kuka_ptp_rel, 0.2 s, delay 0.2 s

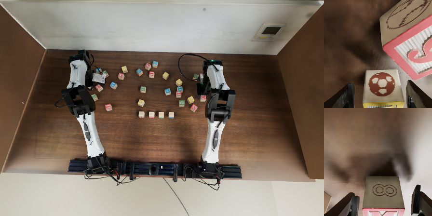R joints -3 142 119 -83 1 -3, 418 -273 24, -25 -1 -97, 3 -100 0, 55. L joints 15 151 138 -75 -15 97, 474 434 22, -6 26 -96, -98 -18 1, 50. Camera -9 -43 933, 36 2 -93, 4 -100 0

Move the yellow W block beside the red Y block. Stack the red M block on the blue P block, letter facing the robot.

R: GRIP(20.3)
L: PTP_REL {A1 0.04, A2 0.00, A3 0.00, A4 -0.05, A5 -0.01, A6 0.00}
L: GRIP(20.3)
